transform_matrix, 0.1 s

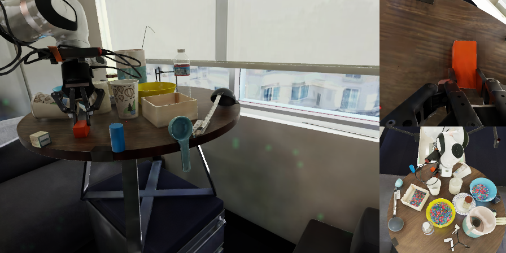R 362 -23 28, -30 -36 -88, -77 64 0, 28. Camera 55 -603 234, 76 54 -36, 57 -82 -3
matrix: -0.567 -0.767 -0.299 0.362 -0.678 0.641 -0.360 -0.023 0.468 -0.001 -0.884 0.028; gripper: 0.028

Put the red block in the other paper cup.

matrix: -0.567 -0.766 -0.302 0.362 -0.676 0.643 -0.360 -0.021 0.470 0.000 -0.883 0.030; gripper: 0.001
